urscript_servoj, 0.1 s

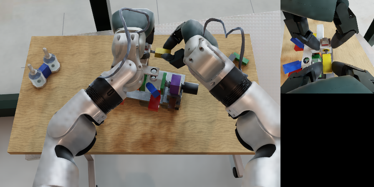R joints -81 -30 51 23 43 71 -16, 406 -33 220, 11 74 -67, 97 -23 -10, 14, tips -25 68 122, -23 89 119, -53 37 50. L joints -79 16 -49 31 36 48 -35, 413 8 228, -1 -28 -96, 97 -23 5, 20, tips 17 67 118, 20 95 116, 49 35 46. Camera 1 3 803, 46 3 -89, 1 -100 -3
servoj([-1.4157, -0.5279, 0.8920, 0.4011, 0.7503, 1.2415, -0.2774]) # right
rq_move(219) # right
set_thumb([-0.025, 0.068, 0.122]) # right
set_index([-0.023, 0.089, 0.119]) # right
set_middle([-0.053, 0.037, 0.050]) # right
servoj([-1.3766, 0.2769, -0.8555, 0.5397, 0.6211, 0.8318, -0.6099]) # left
rq_move(200) # left
set_thumb([0.017, 0.067, 0.118]) # left
set_index([0.020, 0.095, 0.116]) # left
set_middle([0.049, 0.035, 0.046]) # left

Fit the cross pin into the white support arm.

servoj([-1.4197, -0.5103, 0.8936, 0.4113, 0.7451, 1.2253, -0.2810]) # right
rq_move(255) # right
rq_move(255) # left
set_thumb([0.017, 0.066, 0.118]) # left
set_index([0.020, 0.096, 0.116]) # left
